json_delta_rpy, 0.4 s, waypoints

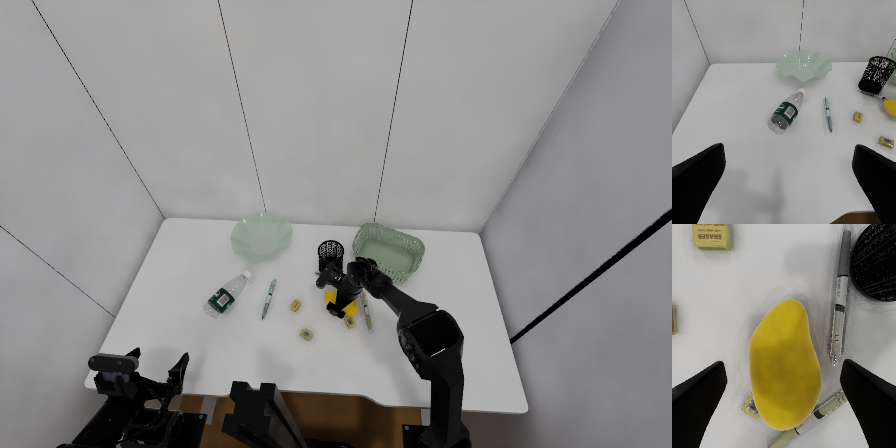R 358 -76 61, 12 23 -97, 89 -45 1, 93. L 109 298 252, 87 -4 -48, -4 -100 1, 100. Camera -83 -67 965, 63 2 -78, 5 -100 2

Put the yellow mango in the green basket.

{"right": {"position": {"x": 1.0, "y": 0.5, "z": -27.4}, "rotation": {"roll": -0.1, "pitch": 0.0, "yaw": 0.2}, "grip": 0.92}}
